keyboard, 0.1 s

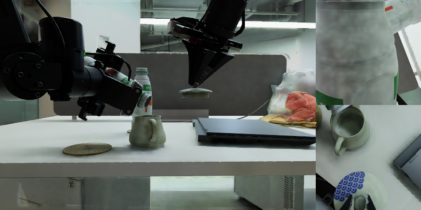R 74 -37 385, -30 86 41, 80 0 60, 13. L -113 -38 493, 21 -4 98, -42 90 13, 66. Camera 108, 0 3 100, 100 0 0

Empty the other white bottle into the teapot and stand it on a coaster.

R> x13 L> x41
